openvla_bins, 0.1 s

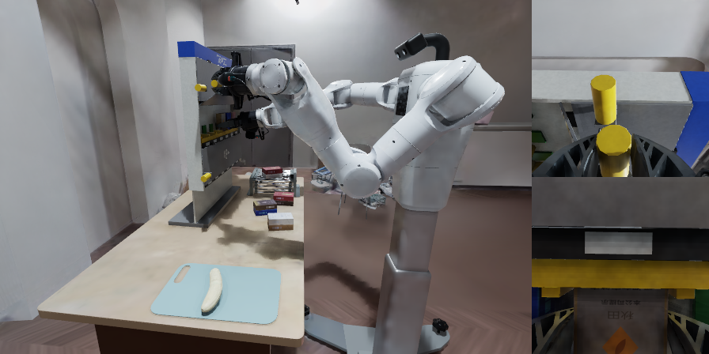R -186 -227 1158, -97 12 21, -17 26 -95, 55. L -146 -276 807, -77 -17 62, 0 -96 -27, 20. Camera 447, 0 -96 -27

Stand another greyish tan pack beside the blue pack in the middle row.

128 128 128 128 128 128 195 128 128 128 128 128 128 47
